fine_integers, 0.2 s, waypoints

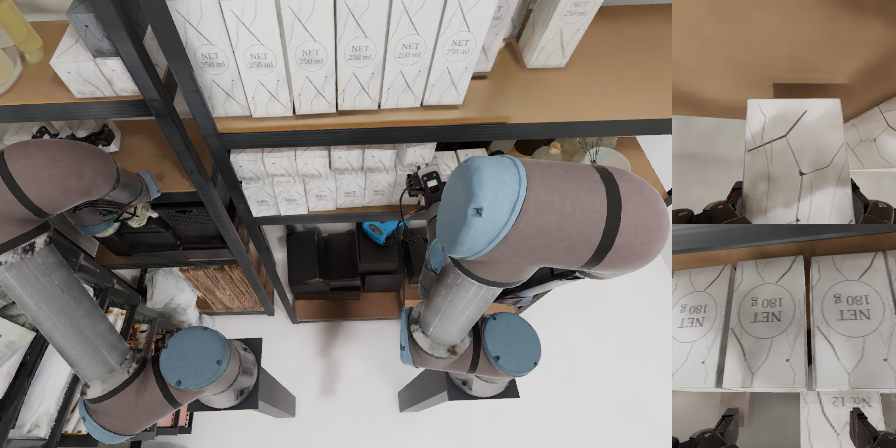R 420 -232 146, 94 -15 -32, 15 99 0, 87. L 647 712 102, 93 17 -33, -19 98 -1, 78. Camera -147 26 876, 50 0 -86, -4 -100 -2
41981,-23216,14576,1462,18941,-1045,8722,64656,71233,10242,-1877,19037,1116,7830

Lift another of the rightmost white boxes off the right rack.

43366,-20035,15997,-1354,19126,924,8757,67476,75914,9166,-856,19198,609,5960
